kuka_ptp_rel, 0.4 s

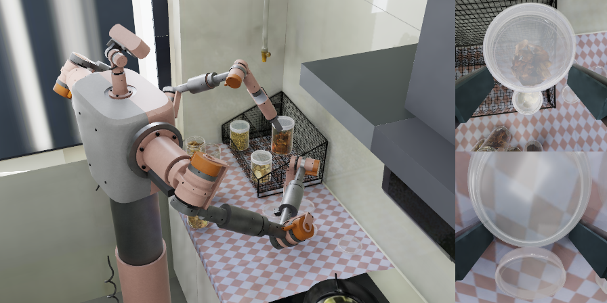R joints 146 -79 -140 -63 45 98 -105, 494 -218 14, 0 0 -100, 65 76 0, 76. L joints -142 -103 142 -79 -18 95 -39, 627 32 295, 45 -18 -87, -35 -94 1, 75. Camera -549 -1267 1354, 49 67 -56, 81 -59 0

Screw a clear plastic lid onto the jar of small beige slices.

R: PTP_REL {A1 -0.58, A2 -0.35, A3 1.29, A4 0.06, A5 -1.20, A6 0.40, A7 -0.64}
R: GRIP(70.0)
L: PTP_REL {A1 -2.30, A2 0.70, A3 1.96, A4 3.82, A5 -1.47, A6 -2.16, A7 -3.52}
L: GRIP(68.7)
